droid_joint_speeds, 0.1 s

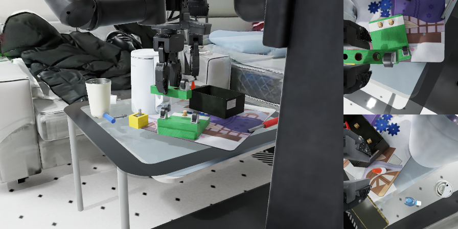R joints -78 -24 93 -73 -46 72 31, 497 -174 118, 0 0 -100, 87 -50 0, 37. L joints -35 42 -71 -125 -49 10 -94, 268 84 141, -1 0 -100, -43 90 0, 30. Camera -527 573 387, 80 -50 -33, -53 -85 0

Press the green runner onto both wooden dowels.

[0.00, 0.00, 0.00, 0.00, 0.00, 0.00, 0.00, 0.54, -0.35, -0.14, -0.36, 0.10, 0.11, 0.31, 0.06, 1.00]
